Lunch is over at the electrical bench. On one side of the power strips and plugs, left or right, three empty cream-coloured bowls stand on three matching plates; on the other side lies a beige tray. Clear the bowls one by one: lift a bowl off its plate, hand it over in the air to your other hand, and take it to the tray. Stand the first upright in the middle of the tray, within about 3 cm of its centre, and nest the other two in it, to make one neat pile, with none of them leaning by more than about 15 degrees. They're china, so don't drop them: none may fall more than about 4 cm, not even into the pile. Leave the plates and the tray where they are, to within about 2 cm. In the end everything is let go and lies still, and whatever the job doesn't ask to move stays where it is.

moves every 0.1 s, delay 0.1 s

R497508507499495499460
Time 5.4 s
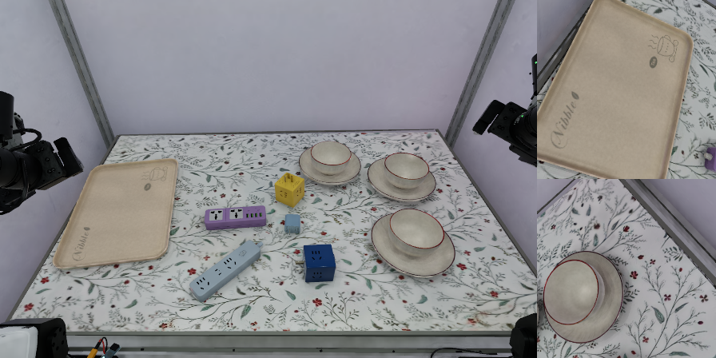C541 R615604388518575564577530443094 L400598371489574567585472544094

R494517514497490498460
R490526522495484496464
R488531529495480494489
R487530533496477494493
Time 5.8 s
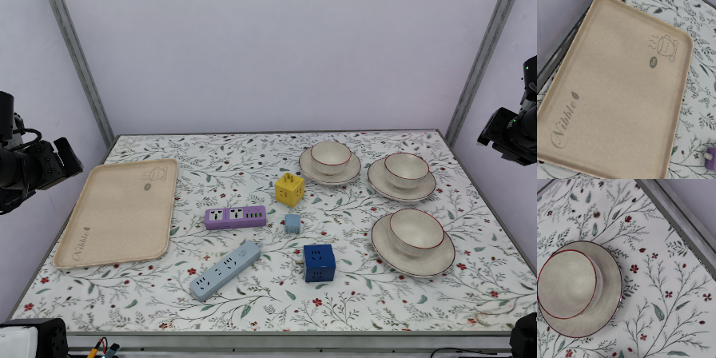C541 R614612391513579560582525449045 L400598371489574567585472544094

R487527534498476493500
R487525534499475494500
R486523535500475494500
R485520536500474494500
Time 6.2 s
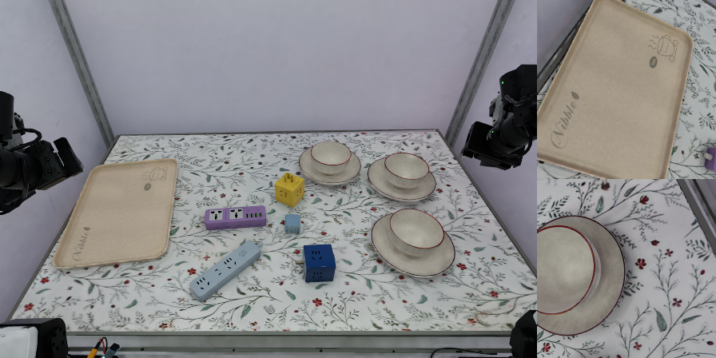C541 R612624398504584554592518465045 L400598371489574567585472544094

R486515537501475494500
R488503533504480495500
R488499529505482496500
R489497525505485496500
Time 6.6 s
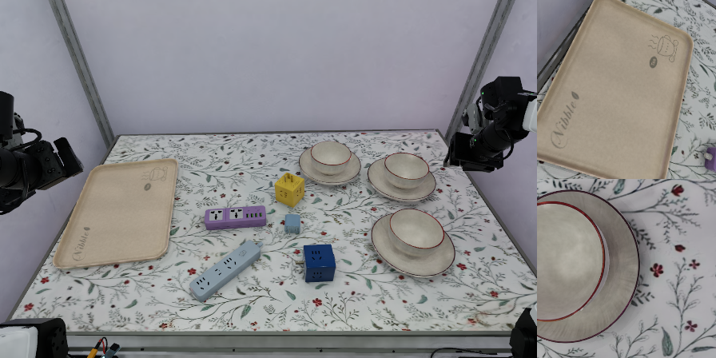C541 R610633404498587550598513482045 L400598371489574567585472544094

R490497525505486497500
R491499524504487497500
R492498520504489498500
R493495519504491498500
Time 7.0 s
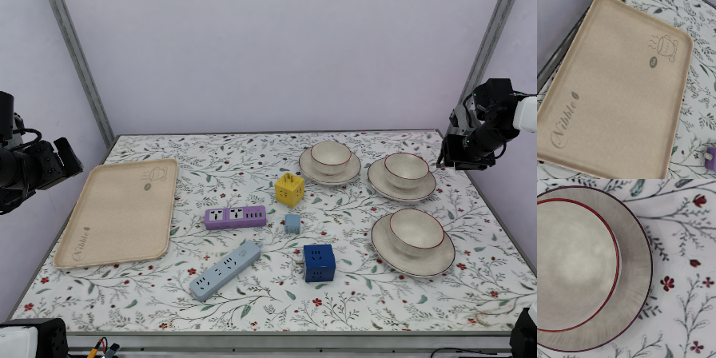C541 R608636408495587548599511492045 L400598371489574567585472544094

R492494518504492499500
R493494518504492499500
R493496517504492499500
R493496515503493499500
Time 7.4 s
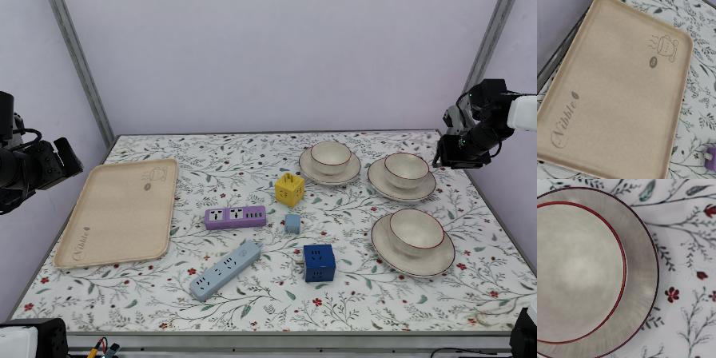C541 R608637410493588548600509497045 L400598371489574567585472544094

R494494513504495500500
R494490512504496500500
R495489511504497500500
R495489511504497500500
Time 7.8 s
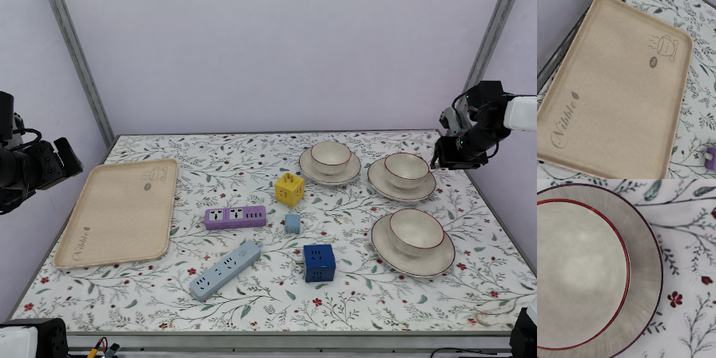C541 R607638411492588547600509499045 L400598371489574567585472544094

R495490510504497500500
R496492507503497500500
R497496504
R499498503
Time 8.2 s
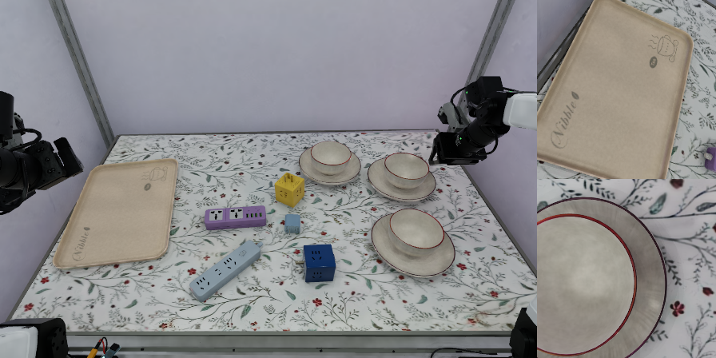C541 R606636413491587549600509502045 L400598371489574567585472544094

R500499502
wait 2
R501503505
R502505509
R502511514
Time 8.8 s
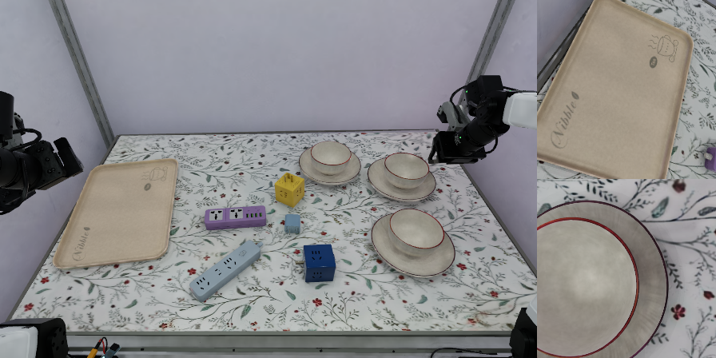C541 R606637414491587549600509503045 L400598371489574567585472544094

R502514517
R501518520
R501519522
R500513517
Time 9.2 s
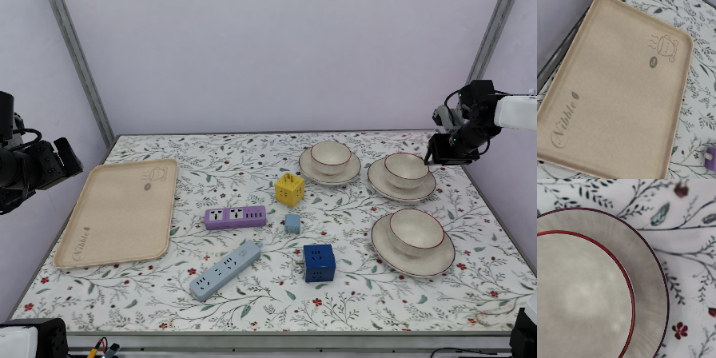C541 R607643419491587548600509503045 L400598371489574567585472544094

R499512514
R499510511
R499509512
R499510511
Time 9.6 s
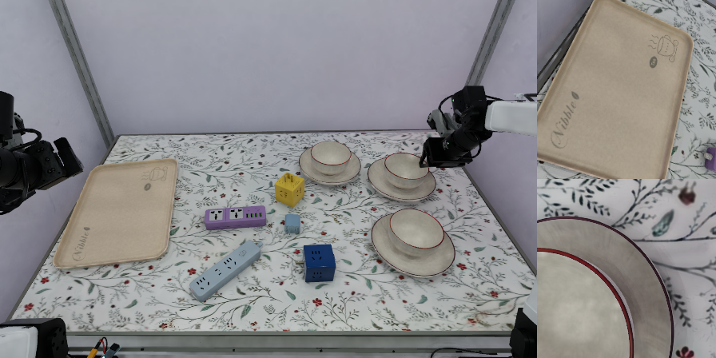C541 R606647423491587549600509503045 L400598371489574567585472544094

R499509509
R499507508
R500505507
R500505507
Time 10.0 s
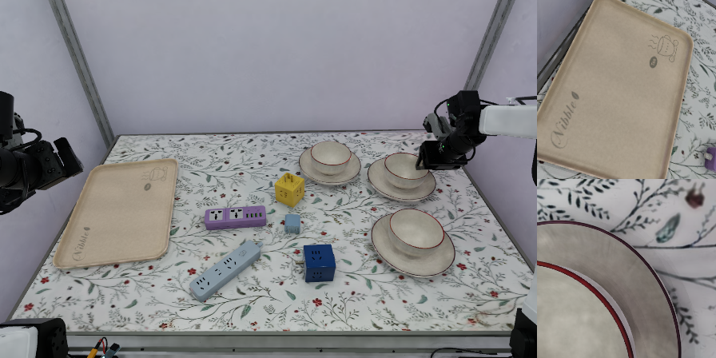C541 R605651424490587549600509504045 L400598371489574567585472544094

R501506507
R501505506
R501503505
R501500503
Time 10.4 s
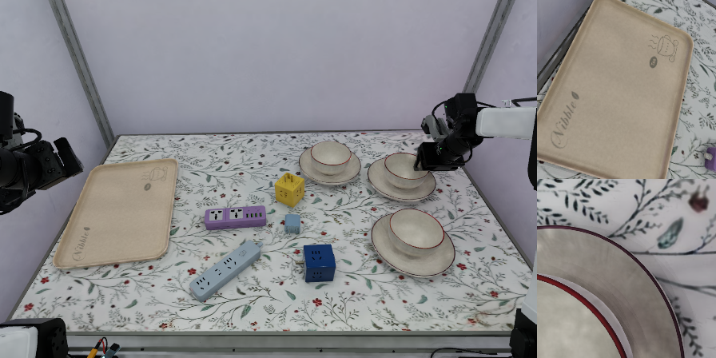C541 R605653426490587549600509504045 L400598371489574567585472544094

R501498502
R501498502
R501498502
R501498501
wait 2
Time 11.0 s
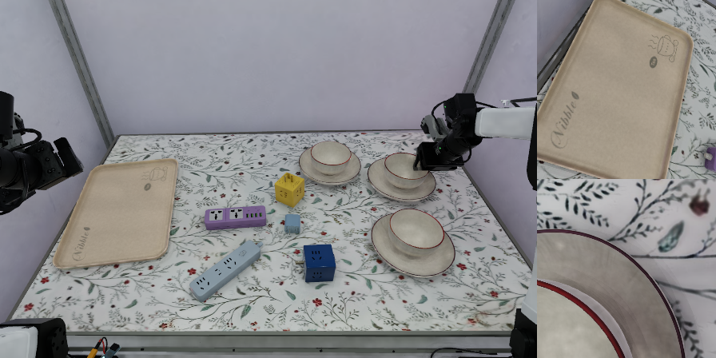C541 R605652426490586549600509504045 L400598371489574567585472544094

hold
R501500500500501500460
R501500500500501500460
R501500500500501500472
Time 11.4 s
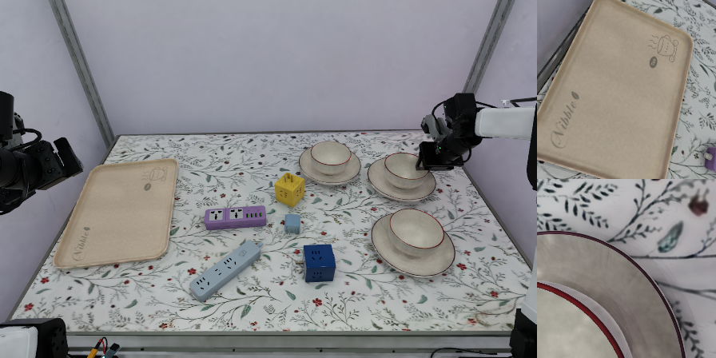C541 R605652426491586550600509503006 L400598371489574567585472544094

R501500499500500500495
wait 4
R500488499
R500476499
R499462499
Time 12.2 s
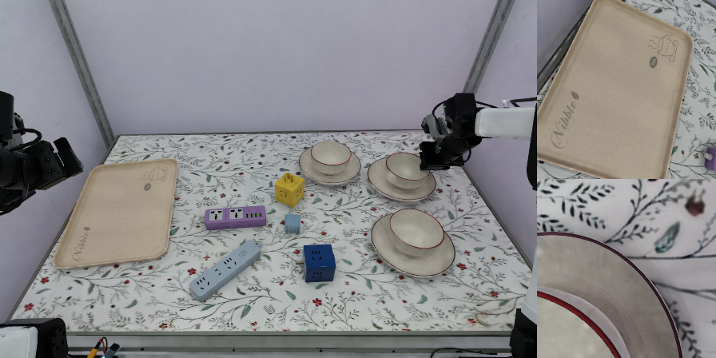C541 R605652426491587549600509502006 L400598371489574567585472544094

R497448499
R491440497
R485438491
R474442483
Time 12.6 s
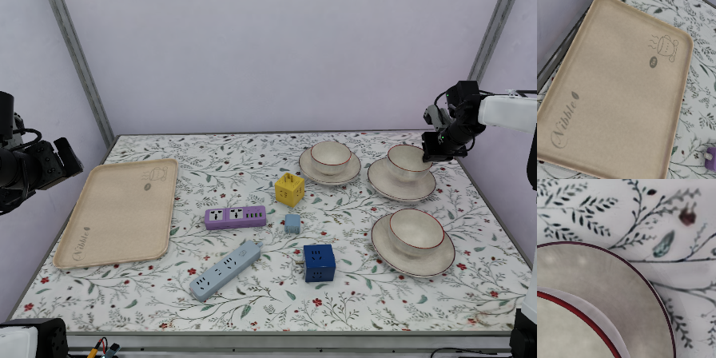C541 R605643426492588547600508502006 L400598371489574567585472544094

R467445479
R462453476503501501496
R461462475504501501496
R462473473503502501496 L509501501499503501460
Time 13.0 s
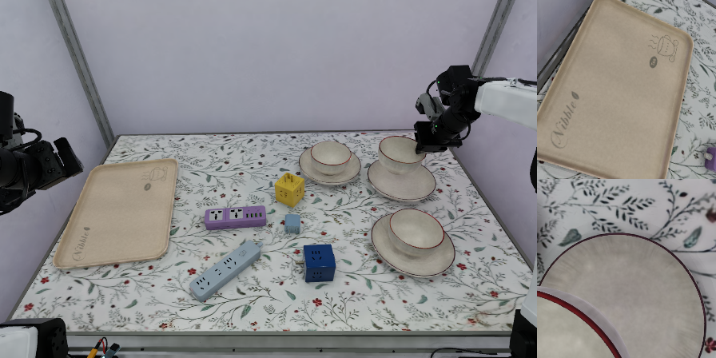C541 R593633422491587548600508505006 L400598371489574567585472544094

R463483470502503501496 L518502501497507501460
R463488472502503501496 L528504502495511503460
R464488474502503501496 L533504502493514503485
R463485477504503501496 L534500502494515504490
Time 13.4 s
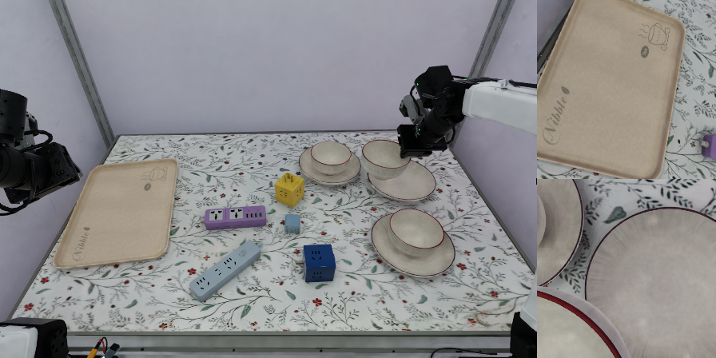C541 R580633412491589545600508505006 L408601371495577564590476536041

R464482479505504501496 L533496502495515504500
R464482479506504501496 L534495502495515505500
R464483479506504502496 L534494501495516505500
R465484479505504502496 L534496502495516505500
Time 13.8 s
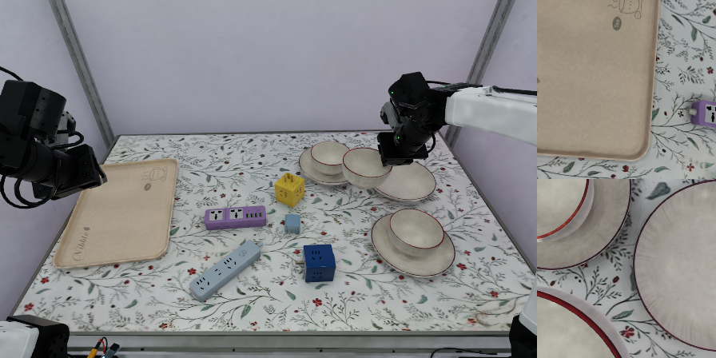C541 R567632405491589545600507506006 L420602372503582558596481522041

R465485479505505502496 L533498502494517505500
R465484480505505502496 L534498501494517505500
R466485478505505501496 L535497501494518505500
R467485477505505501496 L537497500494519504500
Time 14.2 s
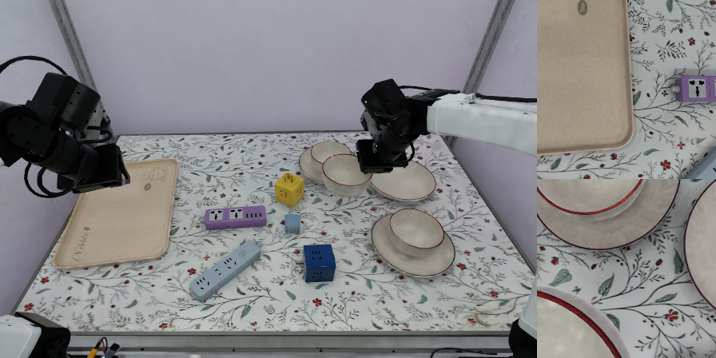C541 R554632398490588546600507506006 L431604373507586550599487507041

R468486477504505501496 L537497500494519503500
R469486477504505501496 L538498499493519503500
R469486477503505501496 L539498499493520503500
R468485479504505501496 L540499498493520503500
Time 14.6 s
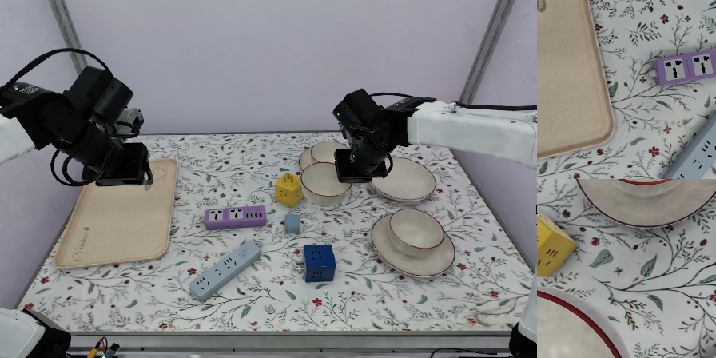C541 R543632391490588547600507507006 L440605374511589544599491493041

R467485481504505501496 L539499497493520503500
R465486483504505501496 L539499497493520503500
R465491484503505500496 L538499497492520503500
R466495483502505499496 L538499497492520503500
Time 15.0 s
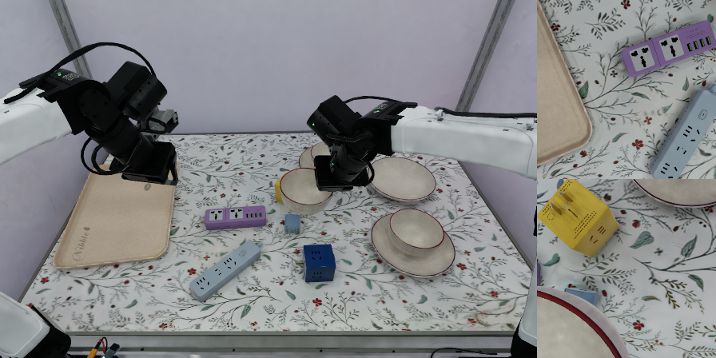C541 R529629382489587548599509507006 L454607375515593534596494474041

R467496482502505499496 L538500496491520503500
R468495483502506499496 L537500494491520503500
R471493485502506499496 L534500493492519503500
R479493490503506499496 L526499492493516502500
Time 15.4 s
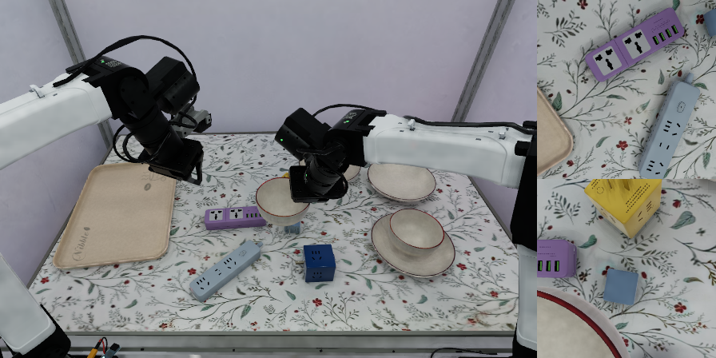C541 R516630375489587548599509507006 L466608376517596524590495458041

R486494493503505498496 L521498491494514502500
R491494494503505498496 L517497492494511501500
R491494497503504498496 L516497492495510501500
R491493497503504498496 L514498492495509501500
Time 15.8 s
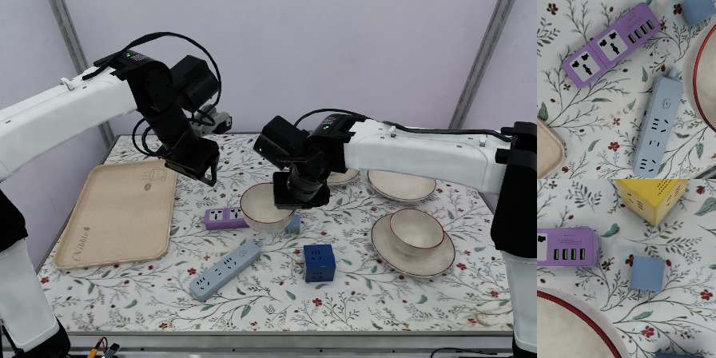C541 R510630372490587548599509505006 L471609376517597518586495449041

R493494498503503498496 L512499492496508501500
R496494499503503498496 L510498492496507501500
R498494500503503498496 L510497493497506500500
R497494500503503498496 L510497493497506500500
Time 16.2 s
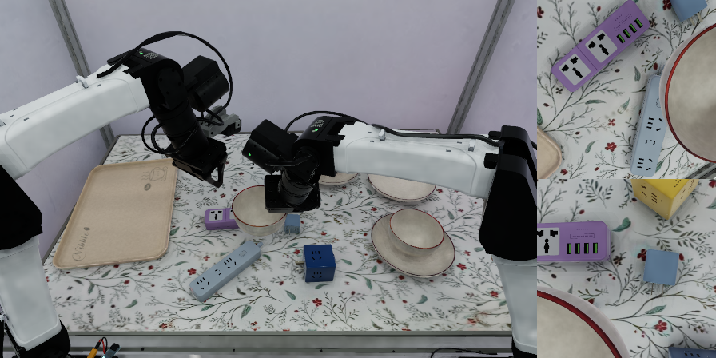C541 R507630370490588547600509505006 L474610375516598515583495445041

R496493500504503499496 L511497494497505500500
R496493500504503499496 L510497494497505500500
R499494501504502499496 L508497493497504499500
R501493503504502498496 L505497493497504499500
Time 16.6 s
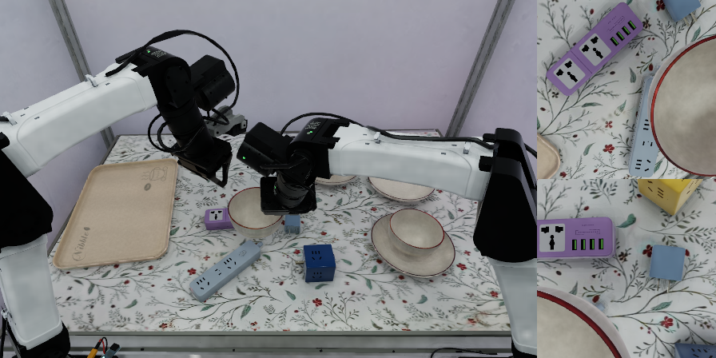C541 R505630368490587547600509505006 L476610376516598514582495443041

R503493505504502498496 L504496492498503499500
R503493505504503498496 L504496493498503499500
R503494505503502499496 L504496494498502499500
R503494505503502499496 L504496494
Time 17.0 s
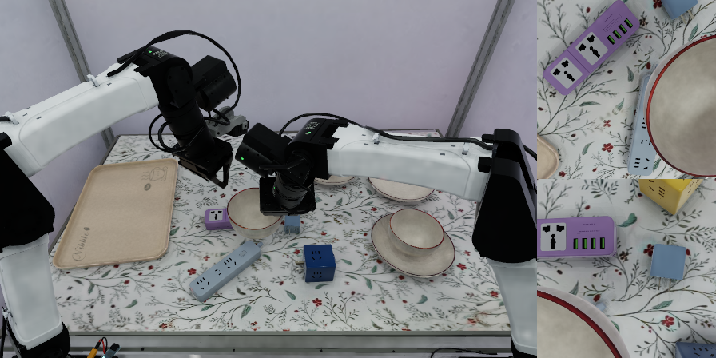C541 R505630368491587548600508504006 L476609375516598513581494442041

R502494504503502499496 L502498496
R502495503503502499496 L501501497
R501497502
hold
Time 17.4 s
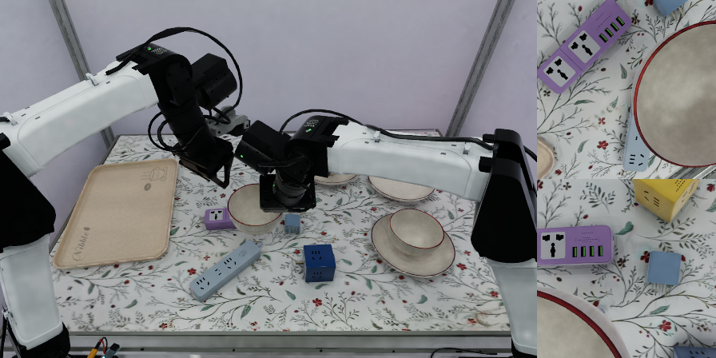C541 R505628370492586551600508502006 L477609373517598511581493441041

hold
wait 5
L506505504503498501500
L512510507505495501500
L517515510507493501500
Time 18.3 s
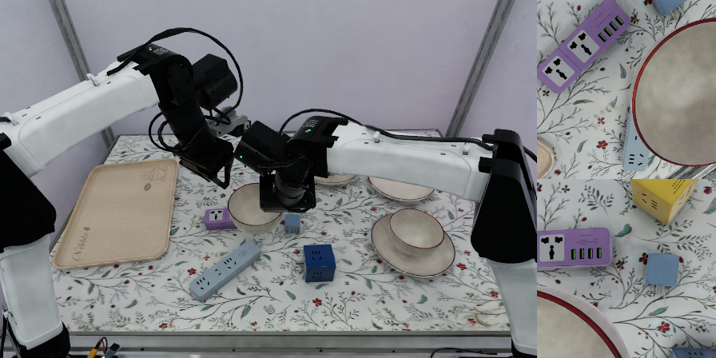C541 R506628370493586551600507502006 L478609373517598512580493441041

L519518514508490501500
L514522516507491501500
L509521516506492500500
L504519514505494500500
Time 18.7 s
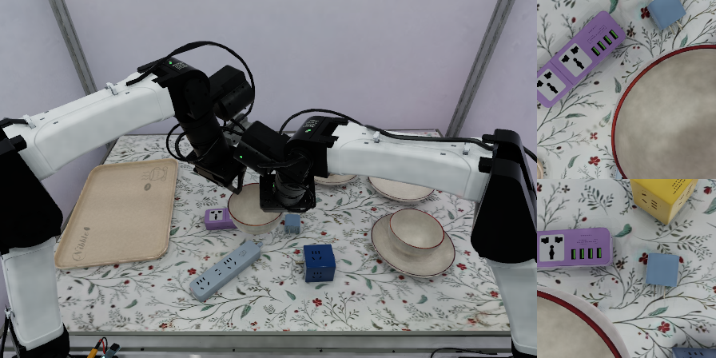C541 R506628370493586551600507502006 L483615374515598516583496444041

L503515513504495499500
L504512512504496499500
L503511511503496499500
L502512510503496500500
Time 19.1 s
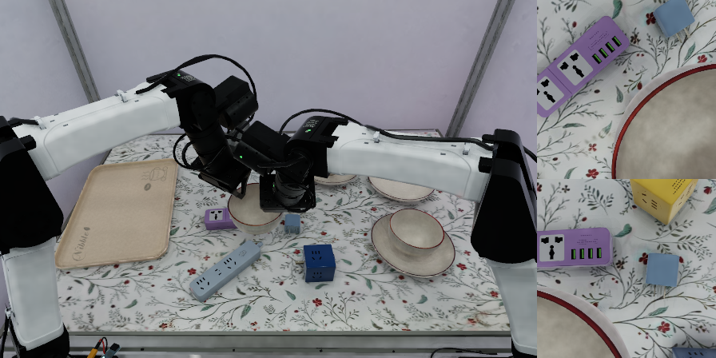C541 R506628370493586551600507502006 L484618376516597518584497445041

L501513509503497500500
L500513509502497500500
L500511508502497500500
L500506508503497500500
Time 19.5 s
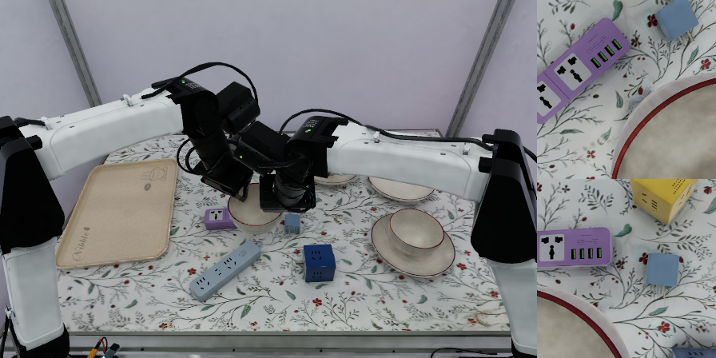C541 R506628370493586551600507502006 L485621377516597518584497445041

L499505507502497500500
L499504507502497500500
L498504506502497501500
L498504506502497501500
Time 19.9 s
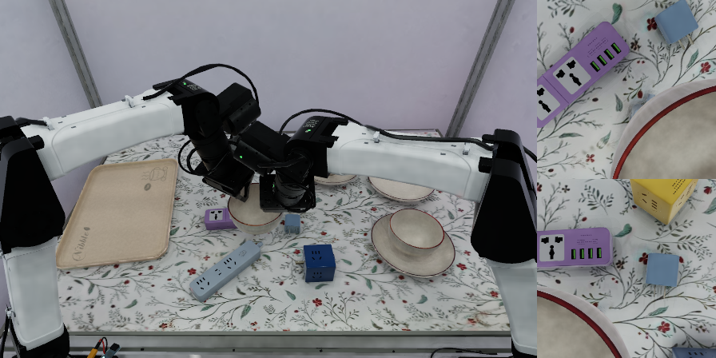C541 R506628370493586551600507502006 L485622377516597518584497446041

L498504505502497501500
L498503504
L499501503
L499500502
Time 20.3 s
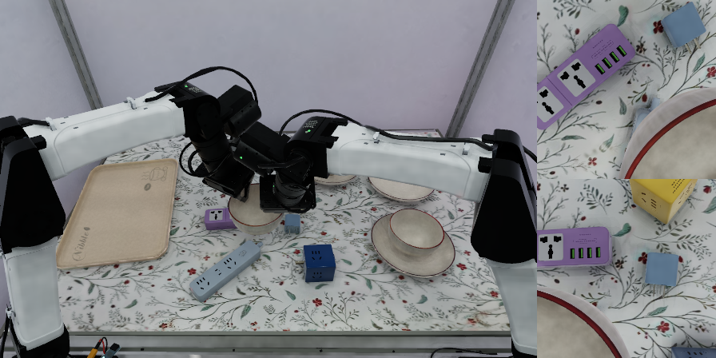C541 R506628370493586551600507502006 L485623378515597520585498447041

hold
hold
hold
hold
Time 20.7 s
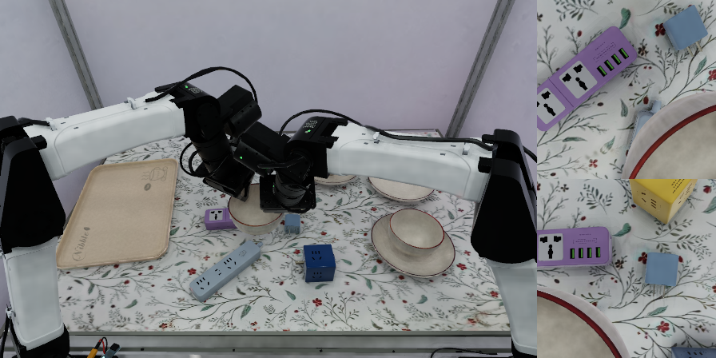C541 R506628369493586551600507502006 L485623379515597521585498448041

L500499499499501500460
L500499499499500500460
L500499499499501500477
hold
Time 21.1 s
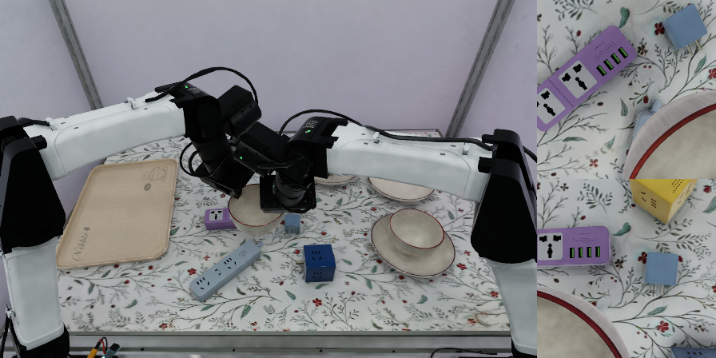C541 R506628369493586551600506503006 L485623378515597521585498447004

hold
hold
hold
hold
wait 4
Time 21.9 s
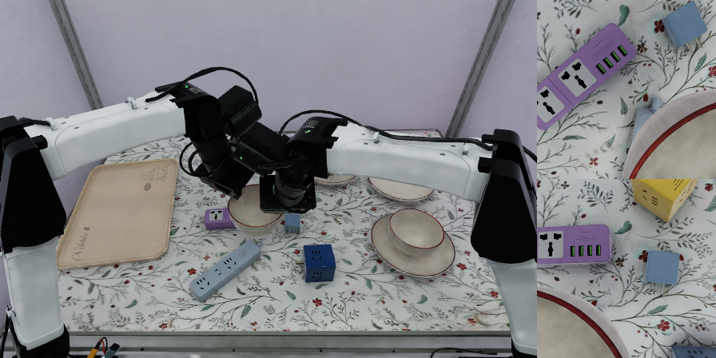C541 R506629369493586550600507503006 L485623378514597520585498447004

R500499502
R500499502
R500499502
R500499501
hold
R500499501
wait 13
R500499501500500500540
R500499501500500500540
R500500500499499500532
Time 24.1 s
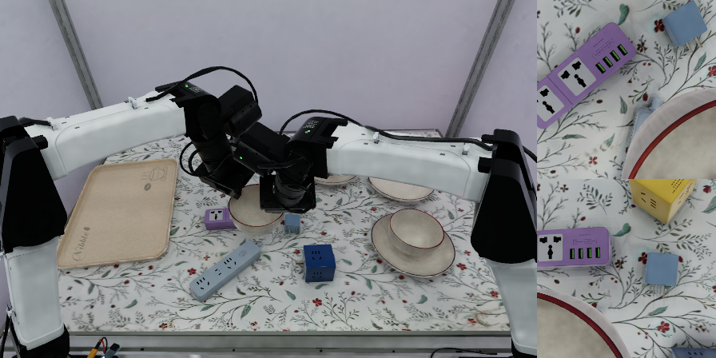C541 R505628370492585552600509501043 L485623378514597519586498448004

R502501497498498498500
R503502496497497498500
R503502496497497497500
R503502496497497498500
R502502495497497498500
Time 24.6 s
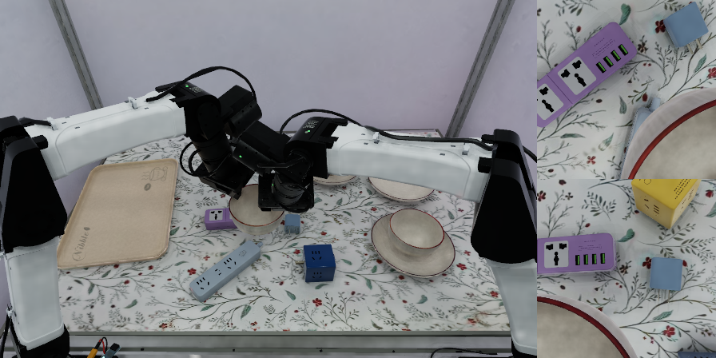C541 R505627370492585552600509501044 L485623378514597519586498449004

R502503496498498498500
R502492493
R502480491
R504467489
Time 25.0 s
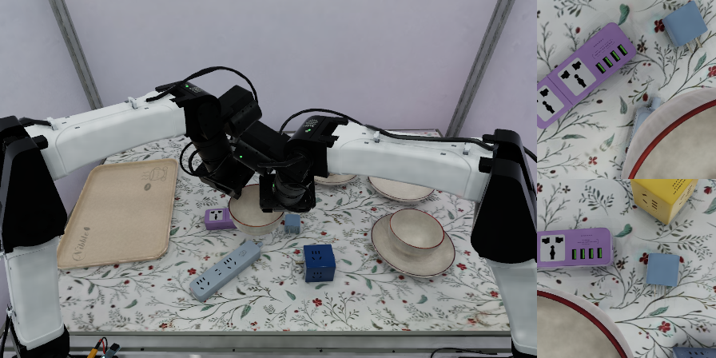C541 R506626369493586551600507502044 L485623378514597520585498447004

R507461487
R519466485 L489500504500498499497
R530470485 L477500508500496500497
R542478487 L464500511500493500497
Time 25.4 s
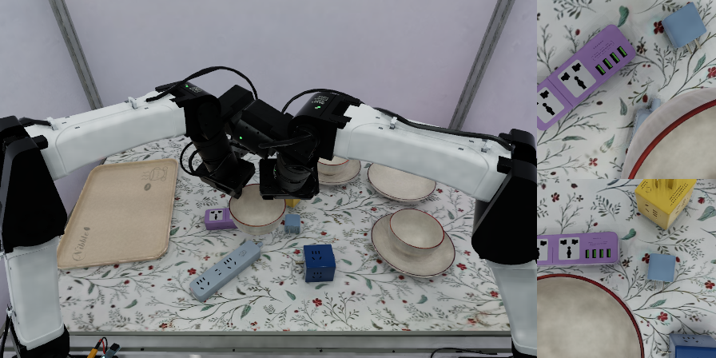C541 R507616367492586551600507503044 L484623379515597520585498447004

R549481489 L453499512499491500497
R552489492 L450493511500491499497
R550494498 L451490510500492497497
R545501502 L454491509500492497497
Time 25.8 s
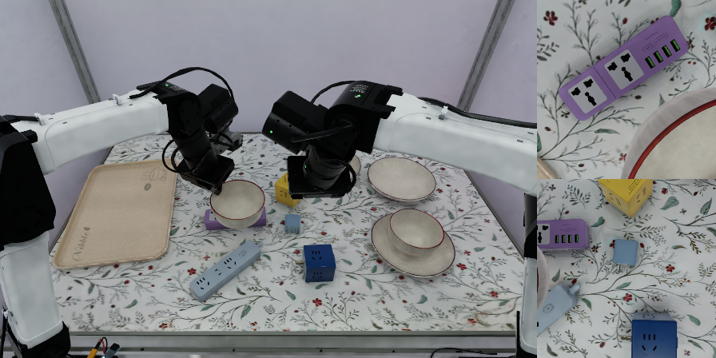C541 R523612362495587549600505503044 L469624386511597521590499457004

R541505502501500503500 L454494507499493497497
R538508501502499504500 L456497506499493498497
R537509502502499504500 L456497506498493497497
R536511502503499504500 L456497506498493497497
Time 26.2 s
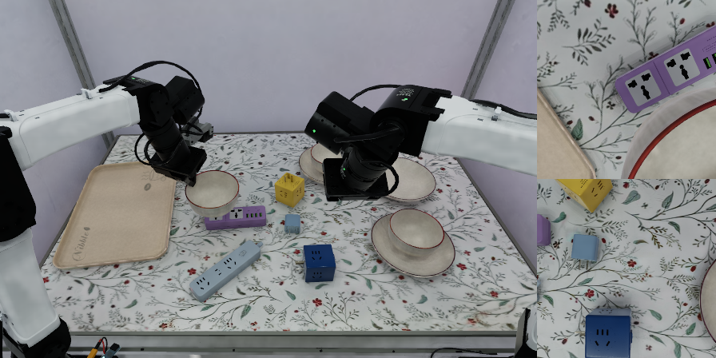C541 R537615362496587548600504502044 L455624391509597522594499466004

R536512502503499504500 L457496506498493497497
R535514502503499504500 L457497504498493497497
R536515502502499504500 L458497503498494497497
R535514503503498504500 L458498502498494497497
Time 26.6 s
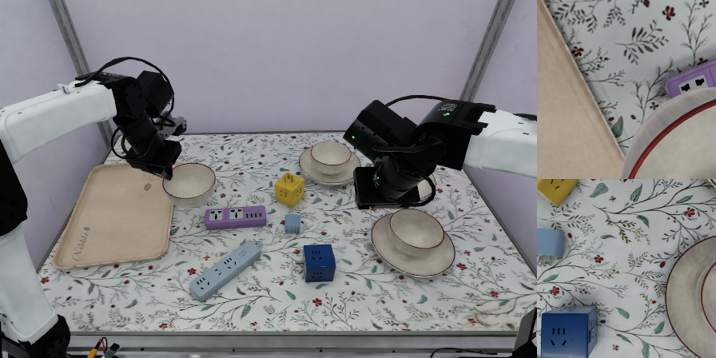C541 R551619361495587549600505501044 L440623397507597522597498475004

R535515502502498504500 L457497503498494497497
R535516502503498503500 L458497502498494497497
R535516501502498503500 L459497502497494497497
R535517501502498503500 L460497503497494497497
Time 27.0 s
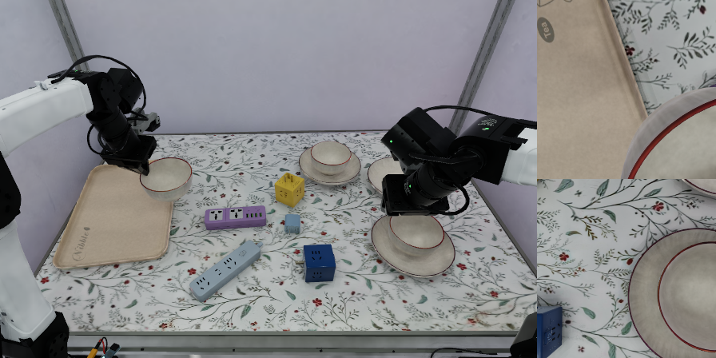C541 R564624361495587549600506501044 L425623401506597523599498484004

R535518501502497503500 L461497505497494497497
R534518501503497503500 L461499507497493497497
R534518501503496502500 L462503507496493497497
R534518502503496502500 L463510506494493496497
